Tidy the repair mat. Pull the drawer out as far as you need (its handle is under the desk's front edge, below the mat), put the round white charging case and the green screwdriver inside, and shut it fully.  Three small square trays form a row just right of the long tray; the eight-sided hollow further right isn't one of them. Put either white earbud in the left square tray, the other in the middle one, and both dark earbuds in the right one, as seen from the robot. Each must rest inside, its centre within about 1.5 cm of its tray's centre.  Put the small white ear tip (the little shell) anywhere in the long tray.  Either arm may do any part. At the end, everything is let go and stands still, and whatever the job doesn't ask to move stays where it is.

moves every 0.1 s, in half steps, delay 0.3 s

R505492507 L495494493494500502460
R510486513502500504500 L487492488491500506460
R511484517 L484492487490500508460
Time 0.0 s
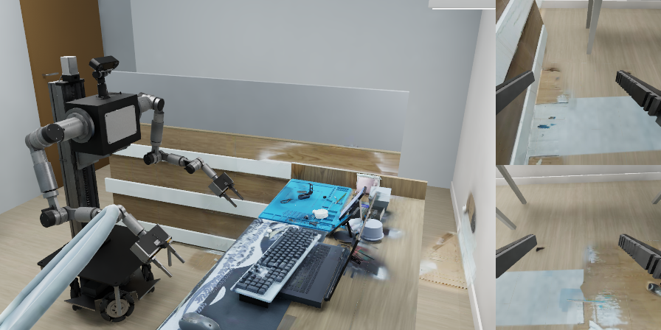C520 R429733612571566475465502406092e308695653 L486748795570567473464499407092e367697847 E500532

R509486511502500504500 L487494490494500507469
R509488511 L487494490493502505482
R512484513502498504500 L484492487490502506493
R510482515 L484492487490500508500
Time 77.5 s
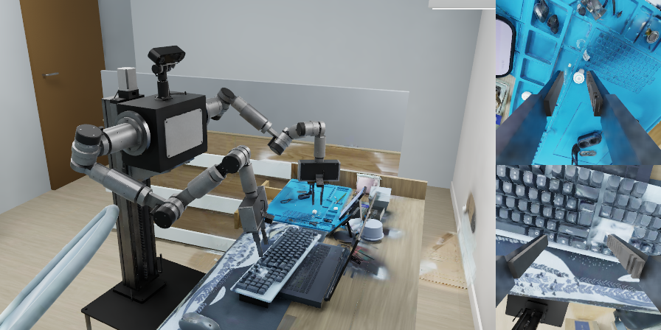C520 R510672547521598495475501403067e441640559 L566682654500600500400500503026e540628713 E500532

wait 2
L501510502500500500507
L501522502500500500507
L501528502
L501520502
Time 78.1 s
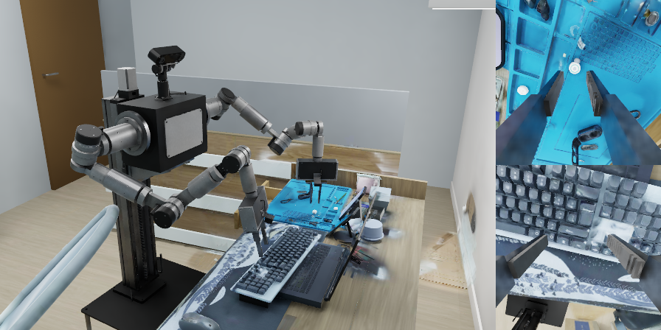C520 R510672547521598495475501403067e441640559 L565683655500600500400500503029e540630715 E500532

L501518502
L501522502
L500524500
L500520500
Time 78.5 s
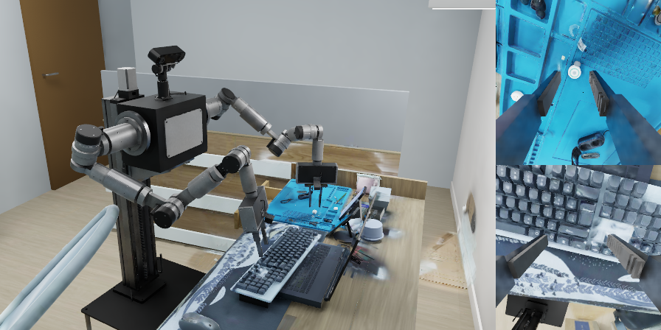C520 R510672547521598495475501403067e441640559 L565687655500600499400500504032e539632716 E500532

L500516500
L500512500
L500510500
L501504502500500500495
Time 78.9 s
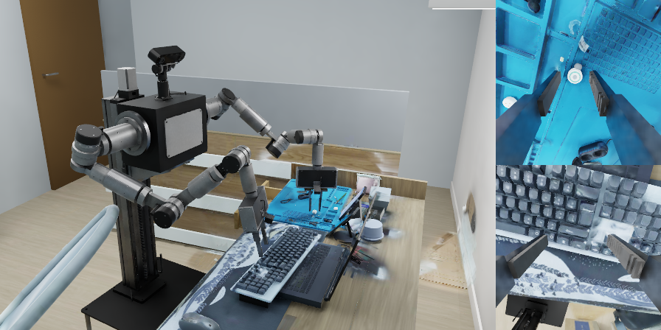C520 R510672547521598495475501403067e441640559 L566692655500600499400500503032e538633716 E500532

L500500500500500500495
L500500500500500500489
L500500500500500500489
L500500500500500500489
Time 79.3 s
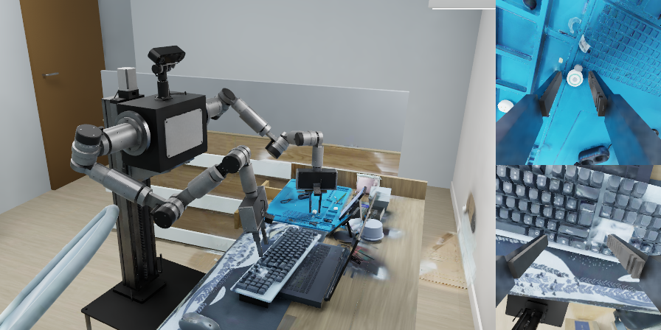C520 R510672547521598495475501403067e441640559 L566693655500600499400500503029e538634716 E500532

L500500500500500500489
L500500500500500500491
L500500500500500500492
L500498500500500500495
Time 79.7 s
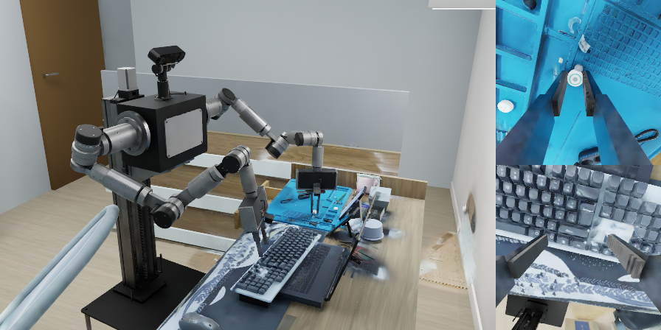C520 R510672547521598495475501403067e441640559 L566693655500600499400500503016e538634716 E500532

L500498500500500500495
L500488500500500500505
L500476500
L500474500
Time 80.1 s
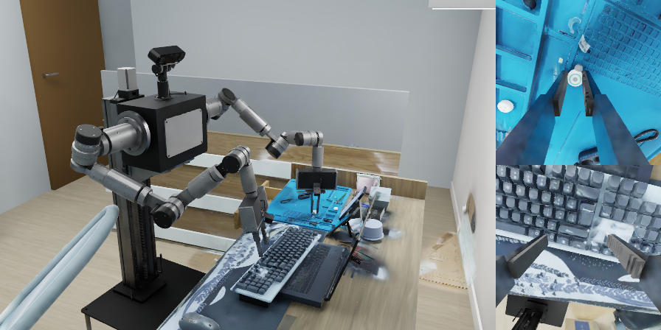C520 R510672547521598495475501403067e441640559 L566693655500600499400500503016e538634716 E500532

L500474500
L500472500
L500478500
L500490500
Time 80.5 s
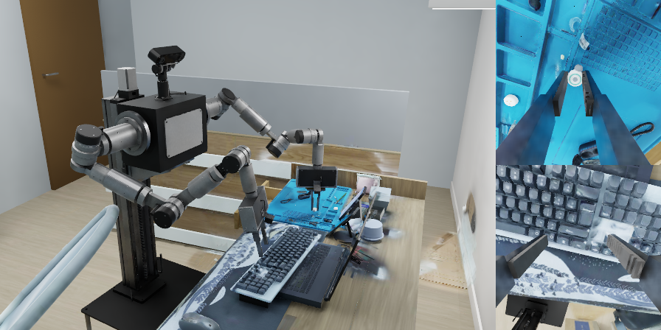C520 R510672547521598495475501403067e441640559 L566689655500600500400500504016e539632716 E500532

hold
hold
hold
L513500499500494500500
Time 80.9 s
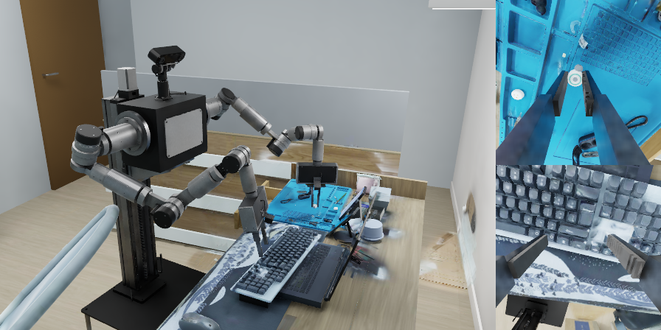C520 R510672547521598495475501403067e441640559 L566686655500600500400500504016e539631715 E500532

L524500498500486500500
L526500497500484500500
L526500494500486500500
L527500496500484500500
L527498496500484500500
L527500496500484500500
